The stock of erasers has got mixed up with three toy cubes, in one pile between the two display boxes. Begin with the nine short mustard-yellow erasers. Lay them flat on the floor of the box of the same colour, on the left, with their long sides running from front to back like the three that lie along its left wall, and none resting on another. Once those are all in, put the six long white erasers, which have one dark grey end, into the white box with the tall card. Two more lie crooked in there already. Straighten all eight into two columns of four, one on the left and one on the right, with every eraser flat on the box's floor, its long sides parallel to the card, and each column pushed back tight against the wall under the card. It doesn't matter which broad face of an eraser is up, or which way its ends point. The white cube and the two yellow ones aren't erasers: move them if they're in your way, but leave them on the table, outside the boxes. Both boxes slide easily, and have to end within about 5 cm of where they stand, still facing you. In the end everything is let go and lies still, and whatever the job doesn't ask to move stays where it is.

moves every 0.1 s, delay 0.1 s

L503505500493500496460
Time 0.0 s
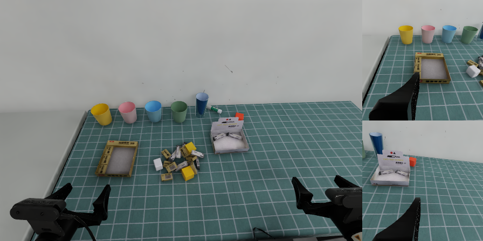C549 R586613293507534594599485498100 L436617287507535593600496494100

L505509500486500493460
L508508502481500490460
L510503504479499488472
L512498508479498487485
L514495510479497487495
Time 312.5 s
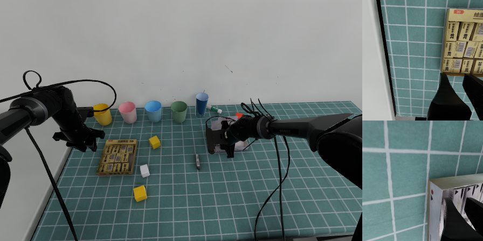C549 R540654346493593537491462592024 L418628321501600499600499507029

R500499512
R500498513
R500498510
R502499507
R503499504
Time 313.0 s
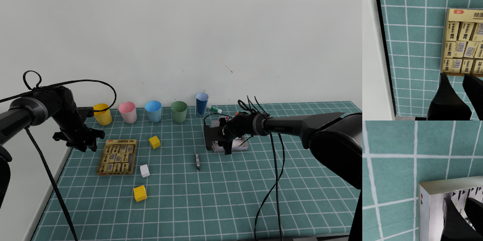C549 R539654350494592538491462592024 L418628321501600499600499507029

R503499502
R503499501
R503499501
R504489498
R504478494
R499474490499506501500
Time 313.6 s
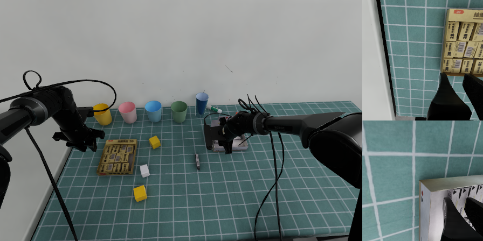C549 R540653349495593536491463593024 L418628321501600499600499507029

R495473488498511503500
R492483487497517504500
R488488488496520505500
R487492489496522505500
R488493490496522505500
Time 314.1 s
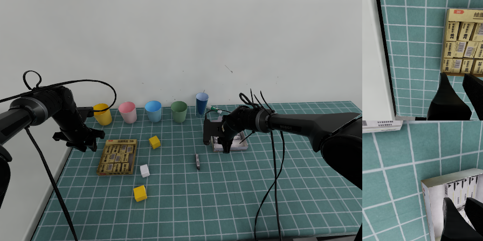C549 R537646345498594533513467594024 L418628321501600499600499507029

R488495490496522505500
R489497489495522504500
R489499489495523504500
R488500488494523504500
R487500488494523504500
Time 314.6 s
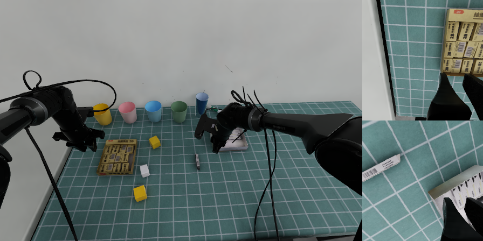C549 R533645342502596529540473588024 L418628321501600499600499507029

R487500487494523505500
R487500487495523505500
R488500487494523505500
R488500487494523504500
R487499487494523504500
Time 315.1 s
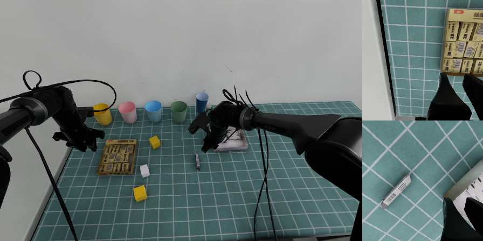C549 R527645338504598521569483570024 L418628321501600499600499507029

R487499487494523504500
R487499487495523505500
R487500487495523505500
R487500487494523504500
R487499487494523504500
